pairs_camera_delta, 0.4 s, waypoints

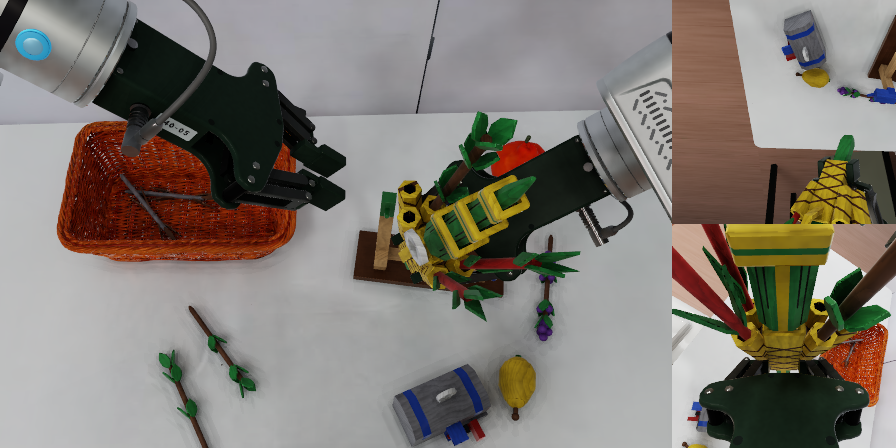R 63 21 466, -75 43 50, -43 -89 13, 24. L -9 -29 382, 74 38 55, 2 -84 55, 18. Camera 764, 0 -50 -87

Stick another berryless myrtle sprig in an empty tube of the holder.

R: position x=-25 y=+58 z=+104 rotation rx=-6.3 ry=+2.0 rz=+7.3 grip=-24 | L: position x=-33 y=+32 z=+56 rotation rx=-9.9 ry=-14.7 rz=-11.5 grip=+1
